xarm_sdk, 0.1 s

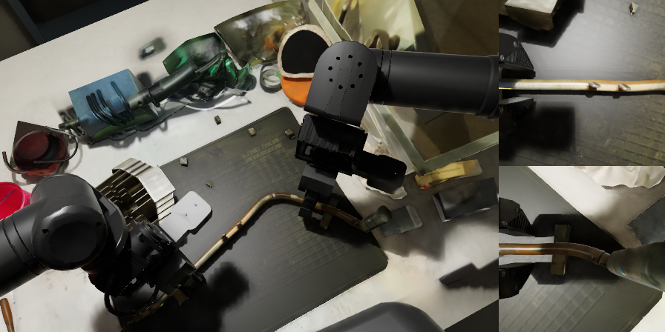R 340 -202 33, -2 0 -100, -72 70 1, 35. L 301 73 37, 4 -13 -99, -92 -40 2, 36. Camera 141 14 775, 39 -16 -90, -38 -93 0
right.set_servo_cartesian([340.2, -202.4, 32.9, 179.1, -0.8, -134.3])
right.set_gripper_position(272)
left.set_servo_cartesian([300.5, 73.4, 36.9, 178.9, -7.7, -66.5])
left.set_gripper_position(284)

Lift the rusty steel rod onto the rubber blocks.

right.set_servo_cartesian([339.4, -202.3, 40.2, 179.0, -1.0, -134.3])
right.set_gripper_position(285)
left.set_servo_cartesian([299.6, 73.8, 44.5, 178.9, -7.7, -66.5])
left.set_gripper_position(287)
